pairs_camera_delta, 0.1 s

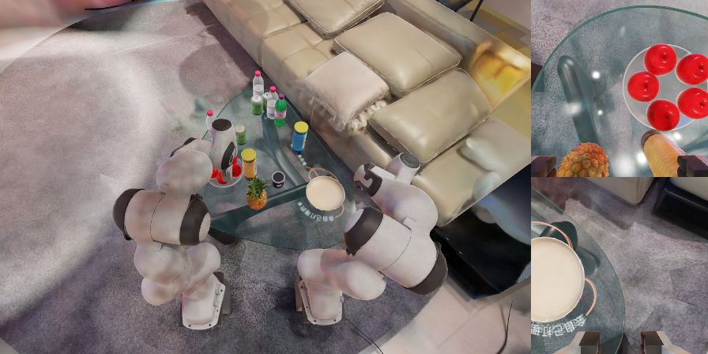R 462 73 1165, -6 46 89, 88 44 -16, 27. L -160 -46 1215, -2 49 87, -2 -87 49, 78. Camera 1268, 0 -51 -86

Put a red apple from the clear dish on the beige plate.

R: position x=+10 y=-2 z=-30 rotation rx=-2.5 ry=+3.1 rz=-0.1 grip=-1 | L: position x=-18 y=+3 z=+44 rotation rx=-0.2 ry=+3.3 rz=+2.4 grip=-1
